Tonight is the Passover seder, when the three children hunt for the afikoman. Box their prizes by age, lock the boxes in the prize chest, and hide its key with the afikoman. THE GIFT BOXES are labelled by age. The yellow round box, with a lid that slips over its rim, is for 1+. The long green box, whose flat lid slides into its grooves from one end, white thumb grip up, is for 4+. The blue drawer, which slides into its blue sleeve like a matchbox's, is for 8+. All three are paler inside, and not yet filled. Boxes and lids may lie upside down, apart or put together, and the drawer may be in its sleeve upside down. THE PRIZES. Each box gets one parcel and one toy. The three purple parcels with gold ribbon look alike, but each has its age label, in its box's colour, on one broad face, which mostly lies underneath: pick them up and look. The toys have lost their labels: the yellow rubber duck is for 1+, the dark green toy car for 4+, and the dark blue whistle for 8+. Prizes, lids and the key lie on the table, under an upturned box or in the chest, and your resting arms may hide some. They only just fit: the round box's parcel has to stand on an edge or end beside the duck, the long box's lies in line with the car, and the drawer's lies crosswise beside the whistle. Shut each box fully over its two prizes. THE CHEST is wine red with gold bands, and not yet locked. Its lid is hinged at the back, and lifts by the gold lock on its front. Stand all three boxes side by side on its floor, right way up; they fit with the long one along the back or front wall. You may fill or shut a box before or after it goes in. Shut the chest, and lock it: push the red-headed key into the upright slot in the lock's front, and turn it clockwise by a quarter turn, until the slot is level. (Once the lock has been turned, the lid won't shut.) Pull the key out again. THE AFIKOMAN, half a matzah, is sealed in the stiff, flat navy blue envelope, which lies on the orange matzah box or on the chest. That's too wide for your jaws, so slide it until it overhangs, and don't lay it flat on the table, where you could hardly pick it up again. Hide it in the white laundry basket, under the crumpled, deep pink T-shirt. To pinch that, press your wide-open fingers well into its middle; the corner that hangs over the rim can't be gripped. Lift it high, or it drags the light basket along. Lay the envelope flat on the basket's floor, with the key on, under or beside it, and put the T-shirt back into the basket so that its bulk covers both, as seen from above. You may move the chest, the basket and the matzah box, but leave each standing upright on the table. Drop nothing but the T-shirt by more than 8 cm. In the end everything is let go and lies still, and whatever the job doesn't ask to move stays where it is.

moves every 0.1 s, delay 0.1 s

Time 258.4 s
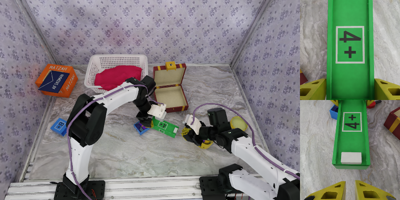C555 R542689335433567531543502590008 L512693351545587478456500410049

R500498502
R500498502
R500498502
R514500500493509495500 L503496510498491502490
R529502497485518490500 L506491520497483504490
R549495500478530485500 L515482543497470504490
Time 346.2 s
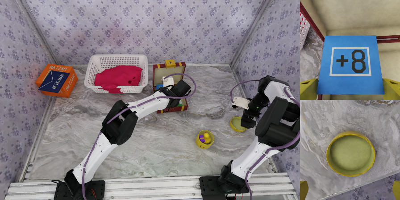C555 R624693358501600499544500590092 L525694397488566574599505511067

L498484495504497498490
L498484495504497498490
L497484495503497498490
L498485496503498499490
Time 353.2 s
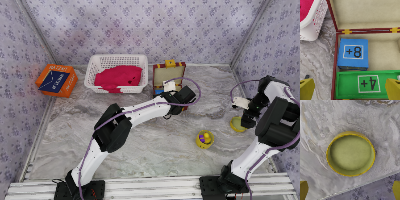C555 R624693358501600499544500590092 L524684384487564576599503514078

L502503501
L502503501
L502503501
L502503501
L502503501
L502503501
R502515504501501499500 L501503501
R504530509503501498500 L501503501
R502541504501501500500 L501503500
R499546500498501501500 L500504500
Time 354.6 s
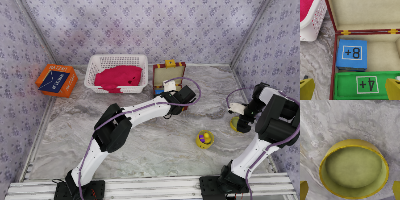C555 R624705357501600498544501590092 L525684384488563577599502514078

R500508501 L500504500
R499508501 L500503500
R499507500 L500503500
R499506499 L500503500
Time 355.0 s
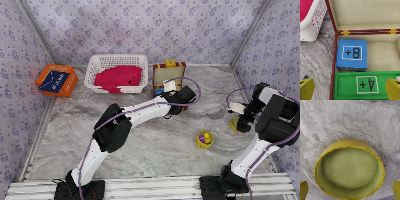C555 R624705358501600499544500590092 L525684384488563577599502514078

R500503499 L500503500
L500503500
L500503500
L500502500
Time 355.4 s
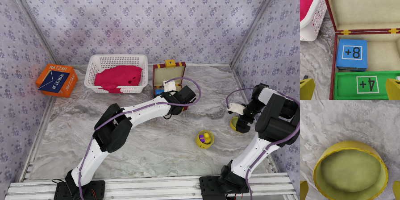C555 R624707358501600498545501589092 L525684384488563576599502514078

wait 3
R500503501
R501505502501499500500
R501509502
R501511502
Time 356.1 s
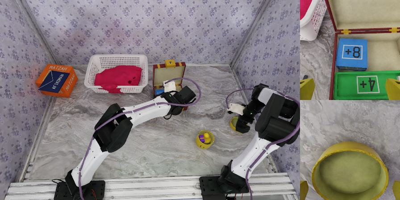C555 R624707358501600498545501589092 L525685384487563576599503514078

R499513500
R499514499500499500500
R499509499
R500504501
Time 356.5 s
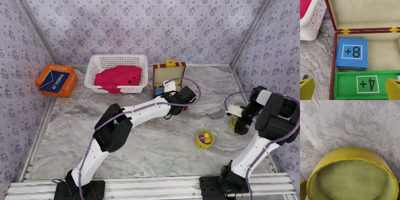C555 R624711357501600498545502589092 L525685384488564576599503514078

R501501502
hold
hold
hold
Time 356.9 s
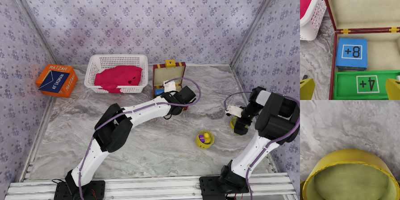C555 R624712358501600498545501589092 L525685384488564576599503514078

hold
hold
R500500499500499500483
R500500499500499500483
R500500500500499500491
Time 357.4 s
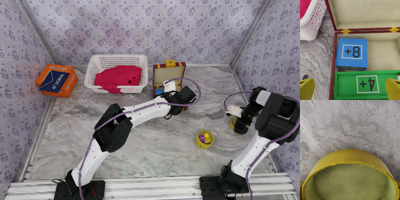C555 R624712358501600499545501589085 L525685384488564576599503514078

R499500500500499500492
R499500500500499500492
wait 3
R499485497499502501490 L496505486483504496516
R498469495498505501490 L493509472467508491516
R481452500506515498490 L488500462453510482508
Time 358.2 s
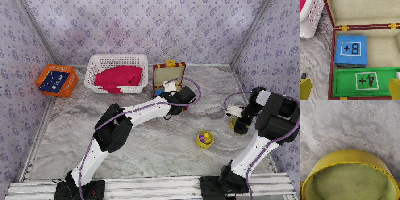C555 R624712358501600499545501589085 L525686383489566575599502513085

R466437507514524493490 L480485460445508474500
R444430511525532493490 L478466461445505465500
R429435508529537497490 L482452460446503459500
R424445506532540506490 L486448458449502454500
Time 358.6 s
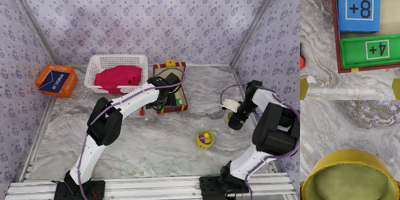C555 R611697358506599511557488581085 L518690376512595530598484510093

R426448509534542513490 L491448458450502451500
R425447515537542523490 L490450459453501447500
R424445520538541532490 L487452459455500444500
R420447523538540543490 L483455460459498443500
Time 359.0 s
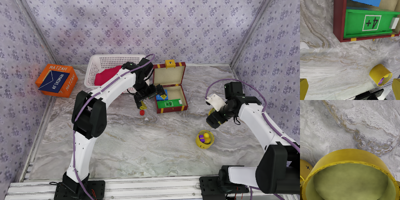C555 R586685356503594533576477560085 L512683372548587495585455527093

R416447526537538551490 L484451468465495442500
R410452525534534561490 L488457475475494453500
R407451525532530568490 L491463482484494463500
R408452522524524573490 L498464488494497474500
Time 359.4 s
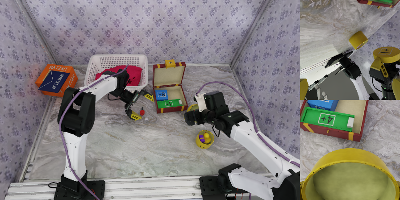C555 R554679356478577560595504531085 L502682362584547472553442561093

R408448521519518577490 L501465492500498481500
R414450520513512575490 L503465497503499486500
R418456516507507572490 L501468497503499489500
R435466512503504557490 L500472497502499491500
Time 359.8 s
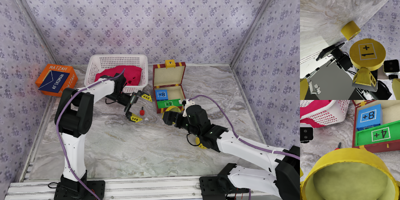C555 R528681355450554568582553519085 L502680360589536472545438564093

R447471510501501544490 L500474496501499492500
R465464509504501533490 L500478497500499493500
R477460508507500525490 L500485498499500495500
R485459507508500519490 L500495499
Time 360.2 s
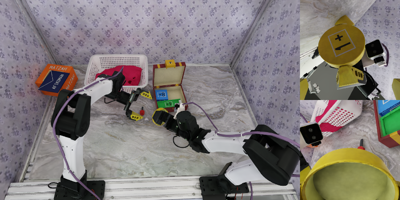C555 R516685356439542567564576511085 L502673360591531474540433563093

R488463506508500515490
R490469504506500512490 L499502499
R491471504506500511490 L499503499
R492473504506500510490 L499503499
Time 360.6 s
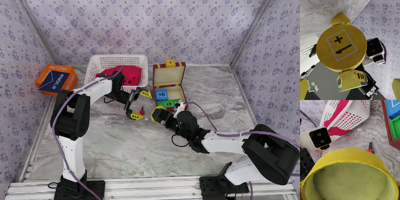C555 R514682356436537568558580512084 L502672360592528473539433563093

R494476504506500508490 L500503500
R495480503505499506490 L500503501
R496486502503499504490 L501503502
R497490501502499502490 L501503502
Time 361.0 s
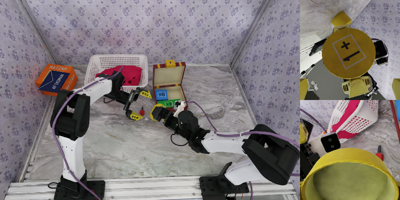C555 R513678357434530569553583514084 L502672359592528473539434564093

R498492501 L500504502
R499493502 L500505501
R499495502 L500505501
L500504500
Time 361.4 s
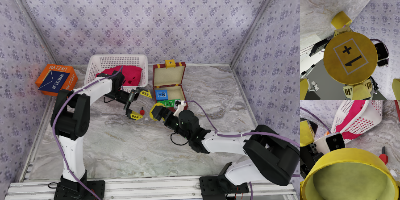C555 R512675357433528569551584516084 L502672359592528473539433563093

L500502500
R501502500
R501502500
R501502500
R501502500
R501503500
R501503500
R501503500
R501503500
R501503500
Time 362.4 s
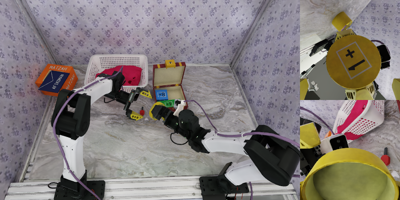C555 R512675357433528569551584516084 L502672359592528473539434564093

R501502500
hold
hold
hold
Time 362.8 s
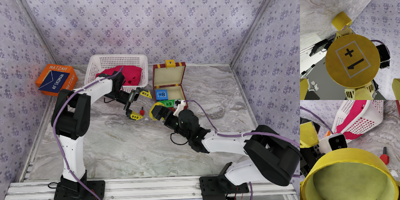C555 R512675357433528569552584516084 L502672359592528473539434564093

hold
L504501501501499501500
L507501501
L510501500
L510499498
L512498495
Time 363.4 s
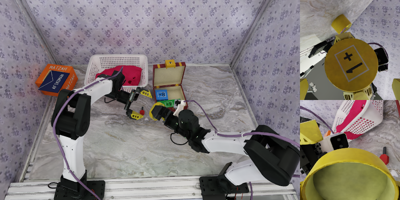C555 R512675357433528569552584516084 L503673361592529474539434565093

L514497493503501500500
L514496493504501499500
L513494494504501499500
L512491495505500499500
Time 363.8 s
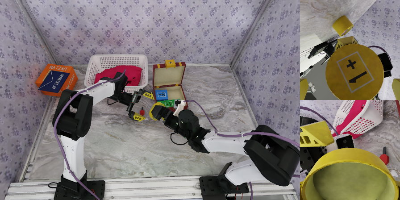C555 R512675357433528569552584516084 L506676360592530473540437567093

L513489495505500498500
L513489494505500498500
L514488494506501498500
L514487495506501498500
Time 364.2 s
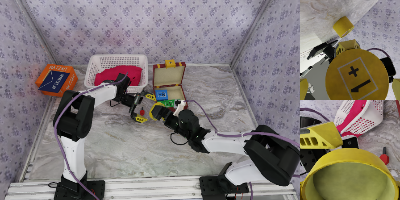C555 R512675357433528569552584516084 L508678359592530474540438568093

L514487494506501498500
L514488494506500498500
L514488493506500498500
L514488493506501498500
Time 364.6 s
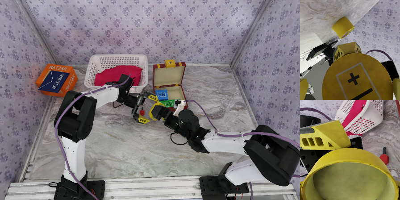C555 R512675357433528569552584516084 L511679358592530473540438567093

L514487492506501498500
L511486492506501497500
L510486492506502497500
L509484492506502497500
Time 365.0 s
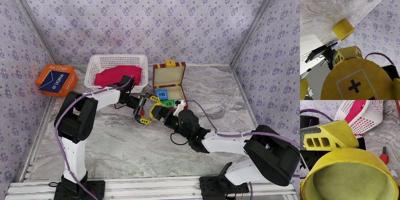C555 R512675357433529569552584516084 L513680358592531475540438568093

L508483492506503497500
L508483492506503497500
L508483492506503497500
L508483492505503496500
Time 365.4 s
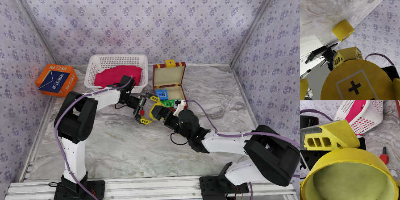C555 R512675357433528569552584516084 L513680358592532475540438568093

L507485492504503496500
R499504500 L507487492503504495500
R499505500 L507489492502504495500
R500506500 L506490491501504495500
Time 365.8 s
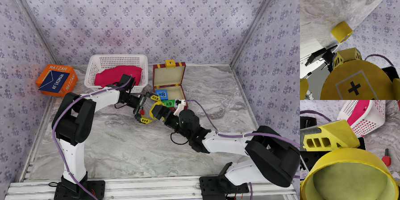C555 R512674357433526569551584517084 L513679359591534478540436566093

R500507499 L506491491501504495500
R499506499 L506491491501504496500
R499507499 L505491491500505496500
R499507499 L505491491500505496500
